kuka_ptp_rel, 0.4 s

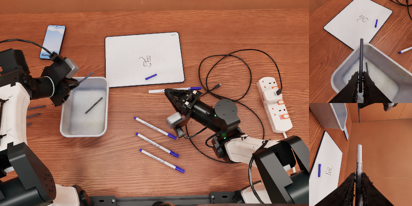R joints 23 91 20 66 -32 -89, 316 -26 170, 59 80 -6, 8 2 100, 8. L joints 20 93 69 -49 41 66, 360 259 165, 43 -55 -72, -79 -61 -1, 4. Camera 7 24 905, 35 -1 -93, -3 -100 0

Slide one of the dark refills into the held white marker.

R: GRIP(0.0)
L: PTP_REL {A1 -9.92, A2 -3.90, A3 -2.56, A4 -0.29, A5 -2.82, A6 -4.32}
L: GRIP(0.0)
